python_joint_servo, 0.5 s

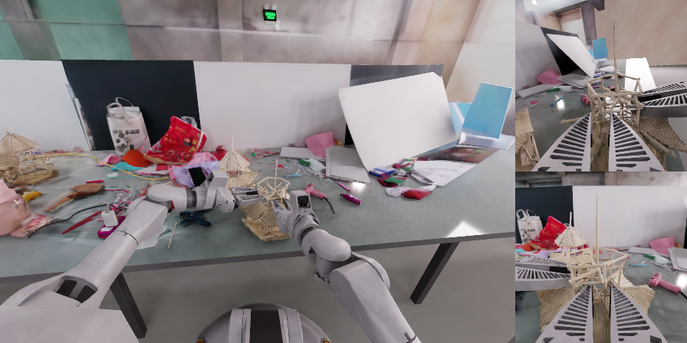R joints -95 -9 -19 -126 8 -37 -12, 362 -55 141, 94 21 -26, 22 -98 0, 29. L joints 62 25 15 -77 -13 7 -56, 406 23 143, 46 -85 -25, -89 -45 -10, 29. Base. Camera -245 26 583, 89 0 -46, 0 -100 0
right.servo_j([-1.662, -0.151, -0.340, -2.195, 0.140, -0.649, -0.202])
right.gripper.move(0.029)
left.servo_j([1.078, 0.437, 0.267, -1.336, -0.231, 0.126, -0.977])
left.gripper.move(0.029)
base.move(0.000, 0.000, 0.000)

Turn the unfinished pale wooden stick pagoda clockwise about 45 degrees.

right.servo_j([-1.816, -0.198, -0.328, -2.354, 0.138, -0.646, -0.210])
right.gripper.move(0.030)
left.servo_j([1.165, 0.523, 0.186, -1.423, -0.282, 0.127, -1.031])
left.gripper.move(0.030)
